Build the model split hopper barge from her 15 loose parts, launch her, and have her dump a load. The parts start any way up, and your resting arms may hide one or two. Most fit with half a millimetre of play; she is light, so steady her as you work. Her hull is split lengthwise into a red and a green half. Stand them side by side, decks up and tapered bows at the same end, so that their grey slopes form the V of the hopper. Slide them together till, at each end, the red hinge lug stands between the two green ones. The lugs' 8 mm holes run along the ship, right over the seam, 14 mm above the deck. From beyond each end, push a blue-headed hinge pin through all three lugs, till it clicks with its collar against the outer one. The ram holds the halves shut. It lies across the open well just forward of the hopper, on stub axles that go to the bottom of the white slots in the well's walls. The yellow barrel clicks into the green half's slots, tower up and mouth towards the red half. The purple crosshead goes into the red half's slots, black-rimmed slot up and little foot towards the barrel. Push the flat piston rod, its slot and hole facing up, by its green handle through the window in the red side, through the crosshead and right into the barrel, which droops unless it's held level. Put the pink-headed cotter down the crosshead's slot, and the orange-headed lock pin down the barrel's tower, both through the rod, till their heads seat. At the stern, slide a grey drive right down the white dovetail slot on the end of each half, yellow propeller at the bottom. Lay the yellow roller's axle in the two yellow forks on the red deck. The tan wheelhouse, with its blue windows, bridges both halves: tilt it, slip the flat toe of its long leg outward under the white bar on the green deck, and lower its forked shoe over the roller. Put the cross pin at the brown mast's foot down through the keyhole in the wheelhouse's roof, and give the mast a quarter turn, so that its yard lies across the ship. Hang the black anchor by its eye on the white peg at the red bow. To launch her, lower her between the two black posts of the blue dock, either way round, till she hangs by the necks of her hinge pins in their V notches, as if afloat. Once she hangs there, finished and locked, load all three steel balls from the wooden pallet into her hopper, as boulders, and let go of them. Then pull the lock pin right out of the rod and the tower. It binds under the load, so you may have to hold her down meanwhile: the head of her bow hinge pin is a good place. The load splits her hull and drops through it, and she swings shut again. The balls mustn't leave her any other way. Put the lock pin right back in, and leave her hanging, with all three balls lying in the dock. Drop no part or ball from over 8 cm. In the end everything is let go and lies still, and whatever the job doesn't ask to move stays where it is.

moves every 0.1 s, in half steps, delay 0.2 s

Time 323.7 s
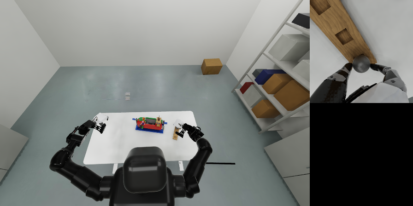C550 R563776397512598513430499571030e584689317 L392734388509598519537479590030e374673290

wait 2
R500488500
R500476500
R494446502
R494418508504500502490
R483386511506498506490
R477366513508498508490
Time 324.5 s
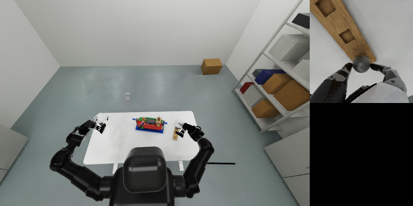C550 R562773396512599511430501571030e586686317 L392734388509598519537479590030e374673290

R471352514511496509490
R471352512511494509490
R465352510511492509490
R461354510512490507490
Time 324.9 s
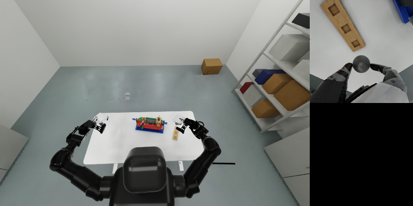C550 R558751396507599513428496570030e589674312 L392734388509598519537479590030e374673290

R439366510512488505490
R421378511510486503490
R391412507510482501490
R373438508510482499490
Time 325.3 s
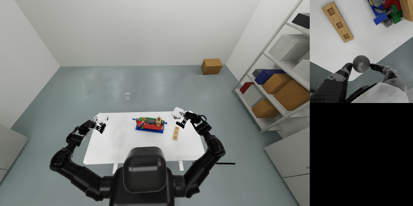C550 R548723397501598519423489563030e588664309 L392734388509598519537479590030e374673290

R362476504508478494490
R357494505508476492490
R364530504507476488490
R372550504507476486490
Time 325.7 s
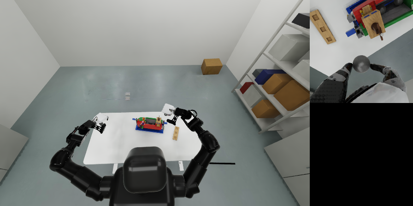C550 R524714398501597524416487552030e579661314 L392734388509598519537479590030e374673290

R394584500505476486490
R414606499505478486490e441556543
R436622498503480486490e448566537
R442626496503482490490
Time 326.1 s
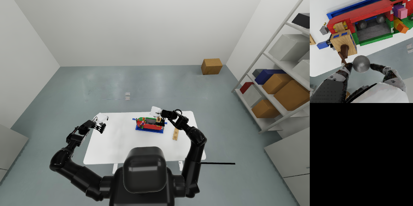C550 R502726399506595530408494538030e565665323 L392734388509598519537479590030e374673290

R464610500500488492490
R474592500500492496490
R490562505
R494542502
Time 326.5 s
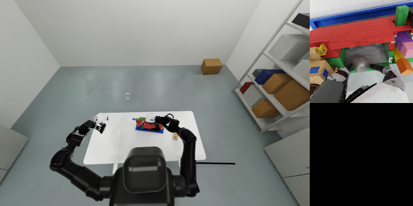C550 R493749400509594532404500528030e556677328 L392734388509598519537479590030e374673290

R498516504
hold
R498494504
R500494504
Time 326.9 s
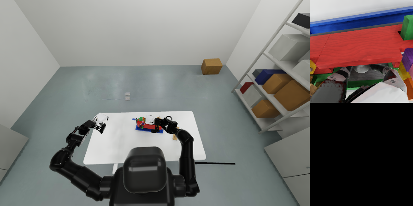C550 R492756400509594532404500527030e554682329 L392734388509598519537479590030e374673290

R500494504
R500496504
hold
hold
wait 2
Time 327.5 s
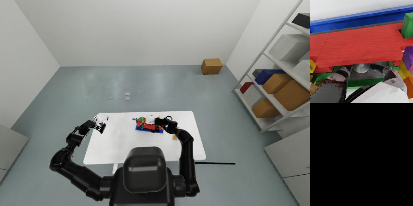C550 R493756400509594533404500527030e554682329 L392734388509598519537479590030e374673290

R498498500500500500526 L512498503500502498496
R498498500500500500526 L526498506502504498500
R498490498500500500521 L557498512502510500500
R500482496500500500505 L583496515504514500500
R502460494 L611494521506520498500
R506444492502500500500 L623494521506524498500
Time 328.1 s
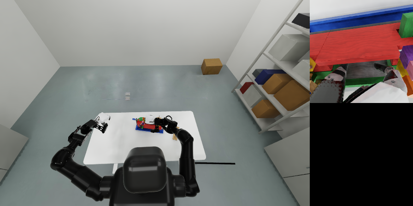C550 R492755400509594533404500526045e554681329 L398734390510597520540478589030e375673292

R516416493512498497478 L633494524506528500500
R526400494518496495478 L633492524506530502500
R536386496526492496490 L633492524508530506500
R542384497530492494500 L633492524508530506500
